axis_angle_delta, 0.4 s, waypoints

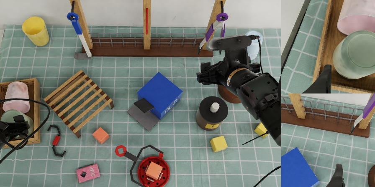R 370 -178 222, 69 11 -72, 19 -98 3, 66. L 237 378 115, 53 19 -83, 33 -94 0, 76. Camera -4 -1 862, 41 2 -91, 2 -100 -2

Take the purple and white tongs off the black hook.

right position: 9.4 -1.9 -1.6; rotation: 0.12 -0.17 -0.98 10.9; gripper: 6.5
left position: -0.5 -0.3 1.1; rotation: -0.40 -0.91 -0.08 0.5
